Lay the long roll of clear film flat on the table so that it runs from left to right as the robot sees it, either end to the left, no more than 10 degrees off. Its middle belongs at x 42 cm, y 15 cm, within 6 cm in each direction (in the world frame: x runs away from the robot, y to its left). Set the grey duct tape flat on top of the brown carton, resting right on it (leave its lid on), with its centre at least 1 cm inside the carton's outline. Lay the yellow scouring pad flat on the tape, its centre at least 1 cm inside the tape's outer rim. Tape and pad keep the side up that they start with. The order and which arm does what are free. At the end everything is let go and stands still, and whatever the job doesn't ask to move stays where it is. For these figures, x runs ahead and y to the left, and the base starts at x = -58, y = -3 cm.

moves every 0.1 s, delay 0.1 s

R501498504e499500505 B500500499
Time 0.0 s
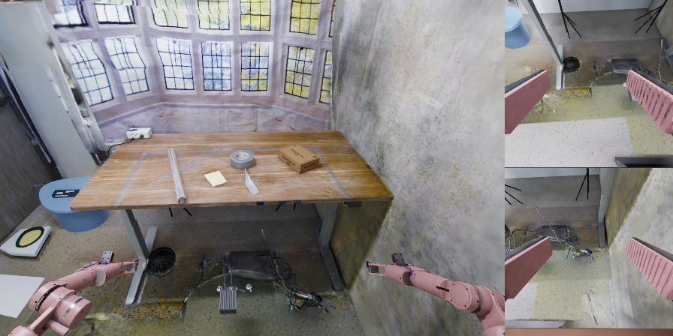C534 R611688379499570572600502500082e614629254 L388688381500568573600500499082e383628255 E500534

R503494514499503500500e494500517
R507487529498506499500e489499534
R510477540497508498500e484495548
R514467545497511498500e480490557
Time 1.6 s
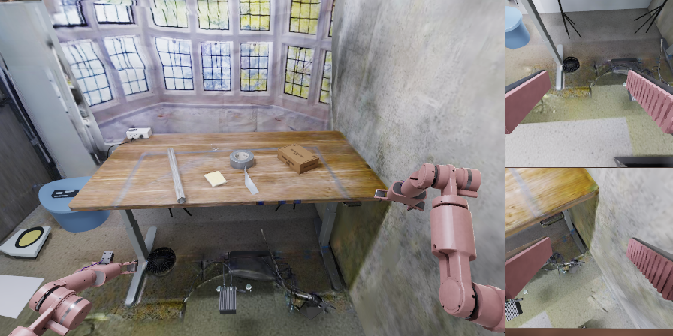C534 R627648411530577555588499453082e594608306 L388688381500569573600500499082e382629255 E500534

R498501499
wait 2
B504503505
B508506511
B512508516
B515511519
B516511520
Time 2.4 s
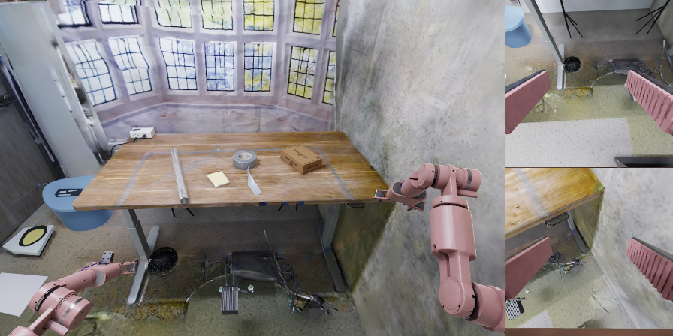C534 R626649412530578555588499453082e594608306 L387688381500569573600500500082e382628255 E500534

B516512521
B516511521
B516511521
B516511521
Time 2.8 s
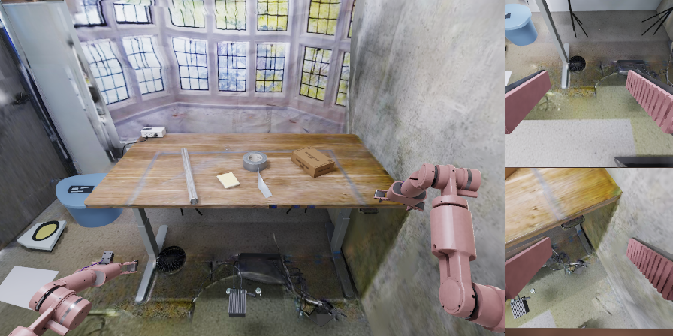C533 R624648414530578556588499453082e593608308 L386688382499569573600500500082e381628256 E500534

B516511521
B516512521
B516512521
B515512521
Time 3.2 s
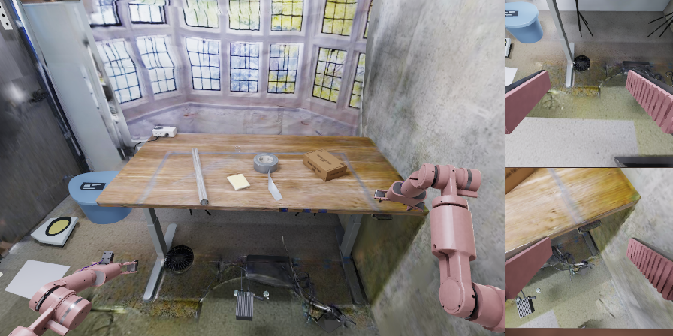C534 R625649415529578556589499454082e594609309 L386689381499569573600500501082e382629255 E500534

B515511521
B515511521
B516511521
B516511521
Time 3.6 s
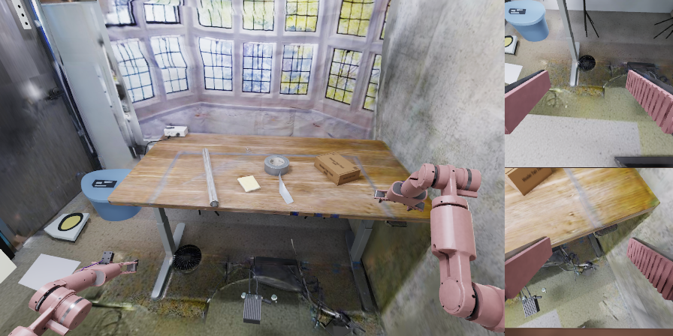C534 R626648414529578556589499454082e595608308 L388688380499569573600500501082e384628254 E500534

B516511521
B516511521
B516511521
B516511521
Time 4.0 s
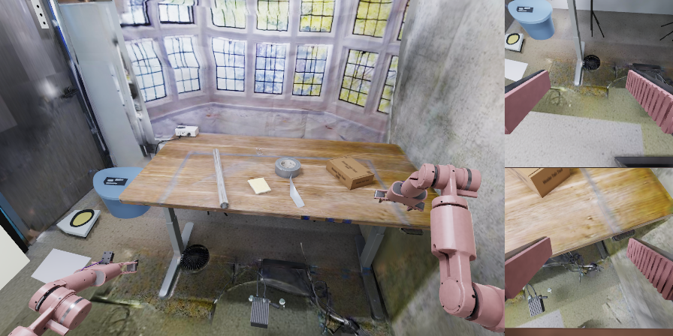C533 R623651410530578555588499453082e592611305 L385691379500569573600500500082e380631253 E500534

B516511521
B516512521
B516512521
B516512521
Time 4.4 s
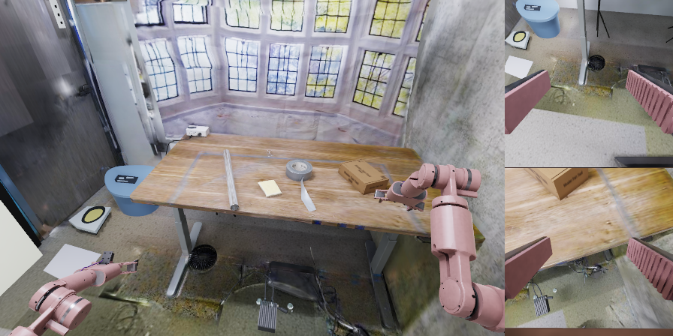C534 R626649411530578555588499452082e594609305 L388689382500569573600500499082e382629256 E500534

B516511521
B516511521
B516511521
B516511521
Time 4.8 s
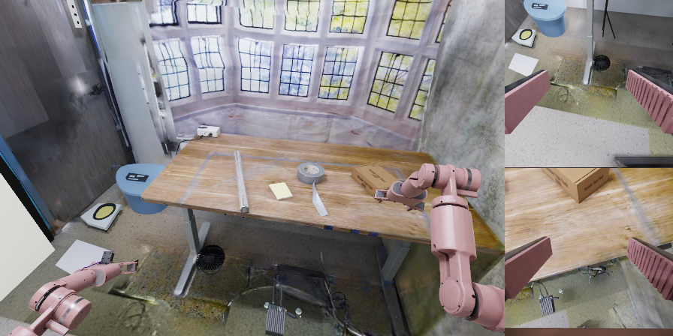C534 R625650412529578556589499454082e594610306 L387689379499569573600500501082e383630253 E500534

B516511521
B516511521
B516511521
B516511521
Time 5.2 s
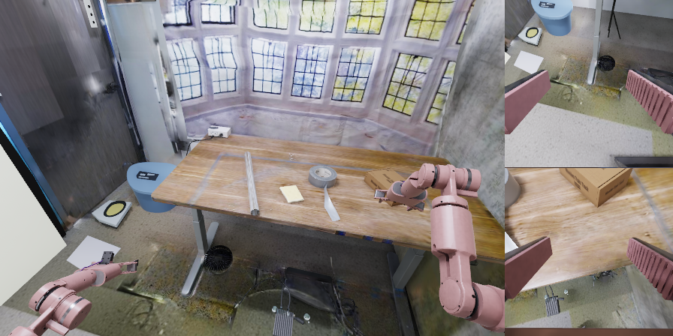C533 R628650413530578555588499453082e596610308 L389690382500569573600500500082e384630256 E500534

B516511521
B516511521
B516511521
B516511521
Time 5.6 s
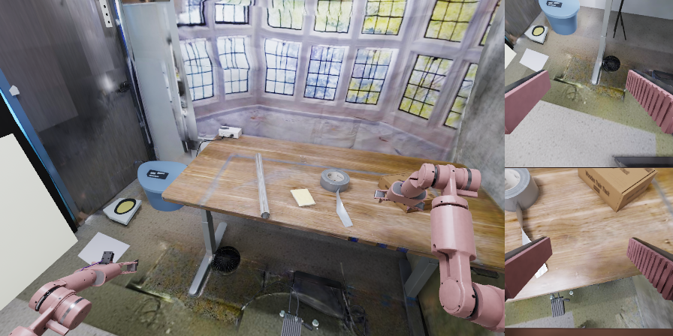C534 R627647414529578556589499454082e596607308 L388687380499569573600500501082e385627254 E500534

B516511521
B516511521
B516511521
B516511521
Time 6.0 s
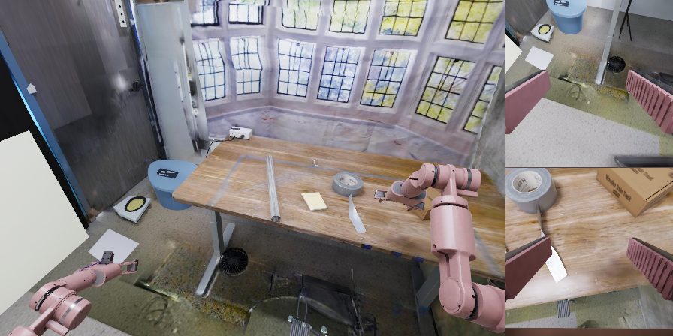C534 R627649416530578555588499453082e595609311 L388689385500569573600500500082e383629259 E500534

B516511520
B516511521
B516511521
B516511521
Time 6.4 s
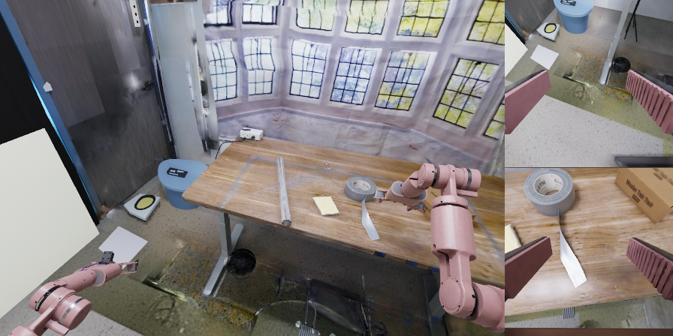C534 R622647413530578555588499453082e590607308 L383687383500569573600500500082e378627257 E500534

B516511521
B516511521
B516511521
B516511521
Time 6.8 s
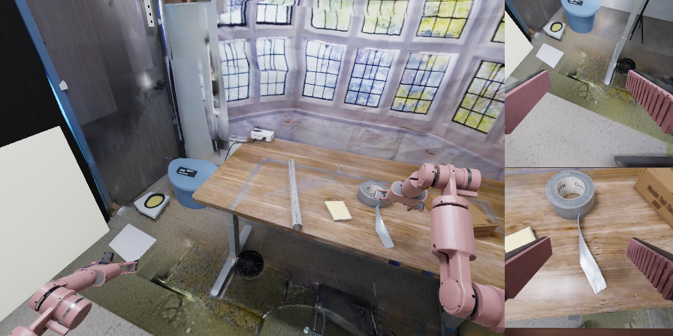C534 R625650411530578555588499453082e593609305 L386689380500569573600500500082e381630254 E500534

B516511521
B516511521
B516511521
B516511521
